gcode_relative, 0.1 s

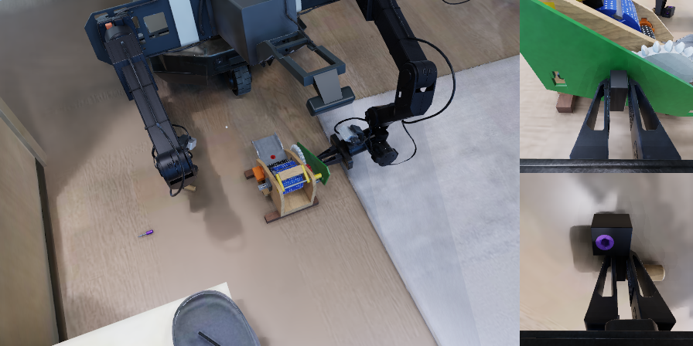R 120 -296 22, -8 10 -99, 65 76 2, 10. L 272 86 106, -1 -98 -18, -100 1 0, 14. Camera 806 -337 1129, -47 20 -86, 39 92 0

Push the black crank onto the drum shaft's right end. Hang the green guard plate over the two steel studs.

T1 G91 G1 X0.0 Y0.0 Z0.0 A0.0 B0.0 C0.0 S0.0
T2 G91 G1 X0.5 Y-1.6 Z-0.2 A0.0 B0.0 C0.0 S0.0
